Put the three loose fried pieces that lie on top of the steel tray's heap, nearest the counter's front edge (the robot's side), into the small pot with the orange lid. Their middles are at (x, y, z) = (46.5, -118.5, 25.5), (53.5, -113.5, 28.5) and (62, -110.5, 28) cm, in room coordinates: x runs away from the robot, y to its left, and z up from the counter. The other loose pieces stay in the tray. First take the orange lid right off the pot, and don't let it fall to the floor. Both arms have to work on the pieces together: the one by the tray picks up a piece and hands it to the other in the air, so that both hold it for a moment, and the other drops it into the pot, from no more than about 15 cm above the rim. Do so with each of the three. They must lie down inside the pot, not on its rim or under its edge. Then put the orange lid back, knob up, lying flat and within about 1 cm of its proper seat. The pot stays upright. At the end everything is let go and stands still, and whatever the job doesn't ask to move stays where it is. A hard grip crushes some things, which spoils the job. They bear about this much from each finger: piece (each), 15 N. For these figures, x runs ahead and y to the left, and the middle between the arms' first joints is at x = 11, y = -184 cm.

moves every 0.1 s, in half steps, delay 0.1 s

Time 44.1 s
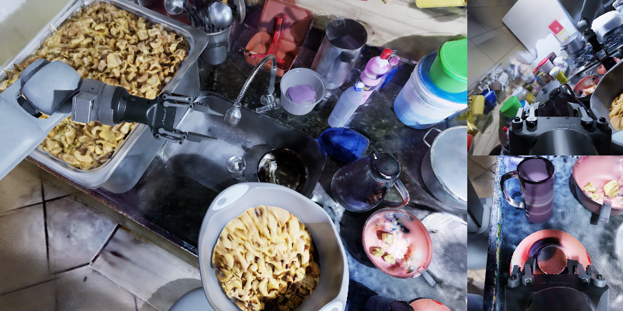C567 R633719219457585530556499583052e624600140 L493630319597524490476565428049e366611255

R500498500500500500484
R500498500501500502484
R501500502501500502492
R501500502500500500492
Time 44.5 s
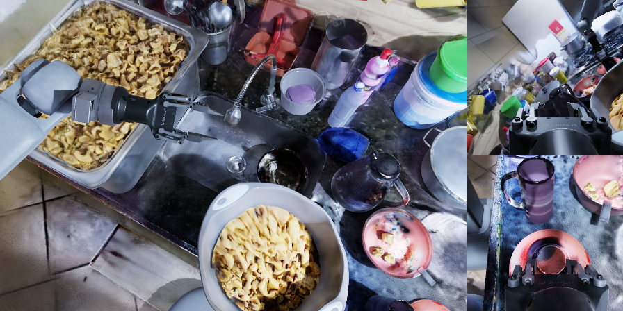C567 R633719219456585531557499582049e624600140 L493630319597524490476565428049e366611255

R500500500500500500492
hold
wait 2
R500484500
R501470502
